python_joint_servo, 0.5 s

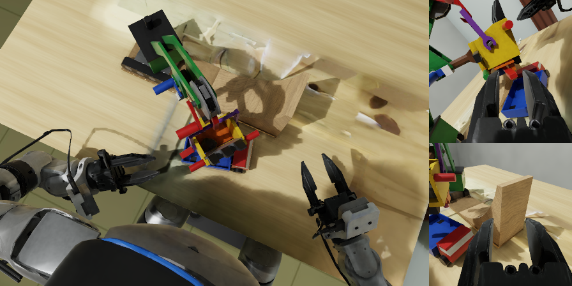R joints -26 -71 87 -1 55 -60 -1, 259 -124 142, 70 71 -2, 71 -70 3, 34. L joints 16 69 -36 14 30 -79 41, 135 132 125, 54 -83 16, -63 -52 -58, 24. Camera 107 -5 712, 19 9 -98, 43 -90 0
right.servo_j([-0.462, -1.233, 1.523, -0.015, 0.956, -1.044, -0.013])
right.gripper.move(0.034)
left.servo_j([0.284, 1.205, -0.629, 0.238, 0.527, -1.381, 0.711])
left.gripper.move(0.024)

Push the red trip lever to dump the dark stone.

left.servo_j([0.227, 1.147, -0.889, 0.178, 0.260, -1.225, 0.580])
